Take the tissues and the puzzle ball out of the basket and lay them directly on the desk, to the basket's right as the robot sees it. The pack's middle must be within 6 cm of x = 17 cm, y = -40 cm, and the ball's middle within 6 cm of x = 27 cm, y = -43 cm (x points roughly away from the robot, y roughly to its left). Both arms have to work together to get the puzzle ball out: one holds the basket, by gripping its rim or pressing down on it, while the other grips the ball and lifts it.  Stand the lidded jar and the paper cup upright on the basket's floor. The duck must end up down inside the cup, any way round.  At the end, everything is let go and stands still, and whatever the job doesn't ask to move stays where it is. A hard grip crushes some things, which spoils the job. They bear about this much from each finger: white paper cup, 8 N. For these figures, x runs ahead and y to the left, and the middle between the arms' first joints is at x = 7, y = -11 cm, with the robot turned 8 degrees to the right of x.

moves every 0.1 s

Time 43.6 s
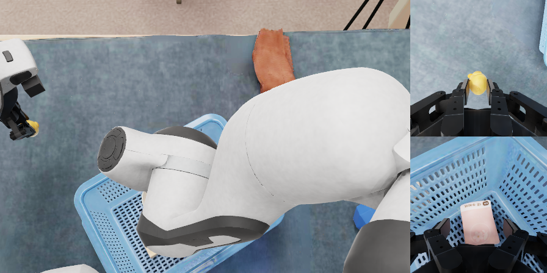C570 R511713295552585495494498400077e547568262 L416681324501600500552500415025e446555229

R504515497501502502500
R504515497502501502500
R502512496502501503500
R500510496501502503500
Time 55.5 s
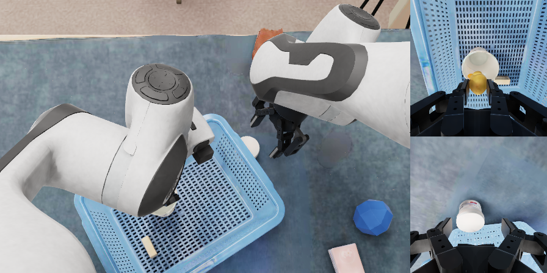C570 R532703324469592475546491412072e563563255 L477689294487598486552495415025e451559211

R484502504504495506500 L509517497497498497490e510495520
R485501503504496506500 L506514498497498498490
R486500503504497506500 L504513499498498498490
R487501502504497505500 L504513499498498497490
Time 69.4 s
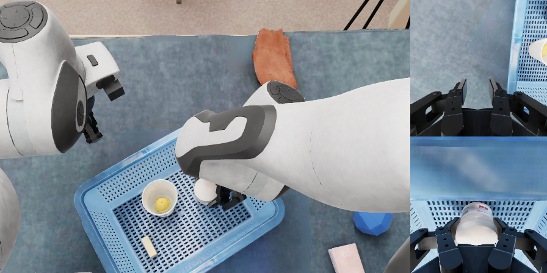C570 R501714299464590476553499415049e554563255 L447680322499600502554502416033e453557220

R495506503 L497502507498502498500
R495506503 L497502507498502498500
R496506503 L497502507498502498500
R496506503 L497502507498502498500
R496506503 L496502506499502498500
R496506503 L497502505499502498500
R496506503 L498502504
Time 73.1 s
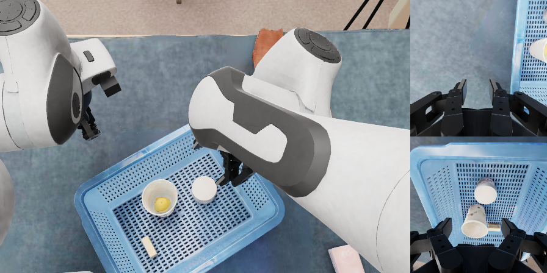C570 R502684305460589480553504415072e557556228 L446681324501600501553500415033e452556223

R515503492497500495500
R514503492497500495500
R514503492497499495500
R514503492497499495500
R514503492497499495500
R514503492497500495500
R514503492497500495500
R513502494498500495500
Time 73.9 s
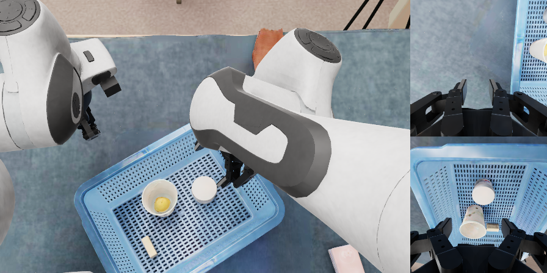C570 R503685304461590479553503415072e557556228 L446681324501600501553500415033e452556223

R512502494499499496500
R511501495499499496500
R510501495499499496500
R510501495499499496500
R510501495499500496500
R510501495499500496500
R510501495499500496500
R510501495499500496500
R510501495499500496500
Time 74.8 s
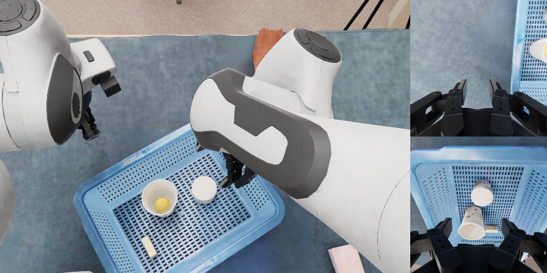C570 R504685304462590479553502415072e557556228 L446681324501600501553500415033e452556223

R508501495499500497500
R506499496
R503498497
R502498497
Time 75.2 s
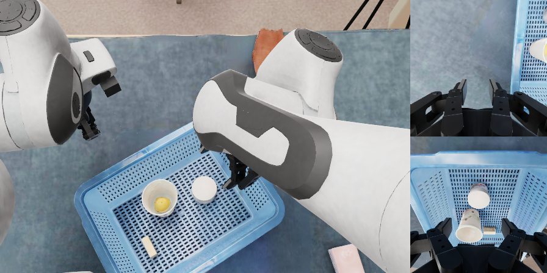C570 R506686304463590477553500415072e557556228 L446681324501600501553500415033e452556223

R501497498
R501497498
R501497498
R501497498
R501497498
R501497498
R501498498
hold
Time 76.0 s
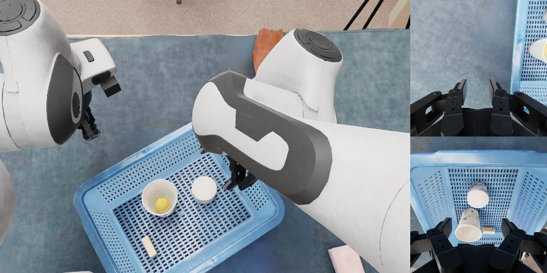C570 R506685303464591478553500415072e557556227 L446681324501600501553500415033e452556223

hold
hold
hold
hold
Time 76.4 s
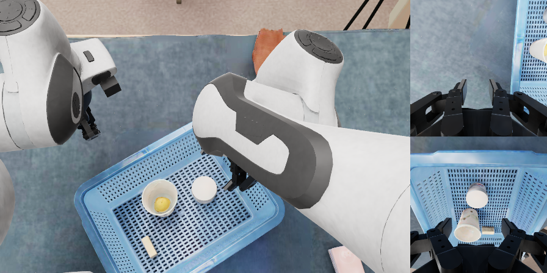C570 R506685303464591478553500415072e557556226 L446681324501600501553500415033e452556223

done
